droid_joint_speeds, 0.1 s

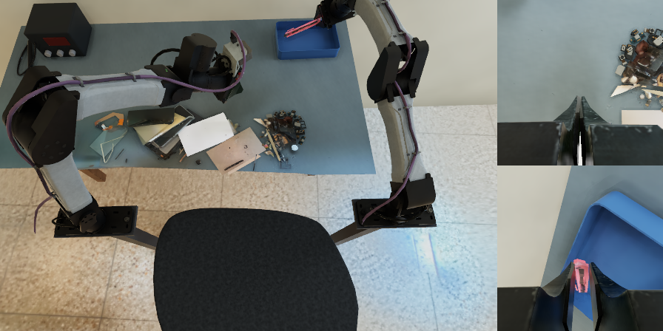R joints 11 158 156 -54 4 80, 629 -259 62, 56 4 -83, -78 -32 -54, 15. L joints -46 109 72 3 11 7, 341 6 103, 43 -72 -54, -86 -51 0, 0. Camera -155 -13 780, 36 0 -93, -3 -100 -1

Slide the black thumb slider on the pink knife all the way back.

[-0.01, 0.00, -0.03, 0.03, -0.03, -0.04, 1.00, 0.00, 0.00, 0.00, 0.00, 0.00, 0.00, 1.00]
